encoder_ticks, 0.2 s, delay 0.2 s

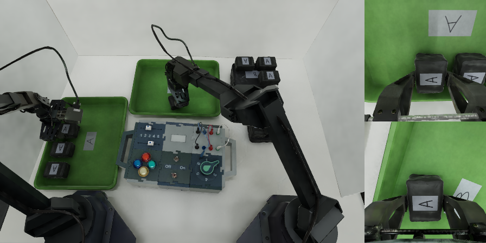R joints 36 56 -33 -2 68 107, 448 40 29, -1 1 -100, 94 33 -1, 53. L joints 28 22 30 -1 37 118, 314 464 34, 0 0 -100, -100 0 0, 52. Camera -3 0 746, 44 3 -90, 1 -100 -2
2456,2683,1670,2028,2820,3270,53,2366,2298,2386,2040,2468,3389,52

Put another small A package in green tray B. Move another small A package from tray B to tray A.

2456,2683,1670,2028,2818,3270,67,2367,2298,2386,2040,2468,3390,67
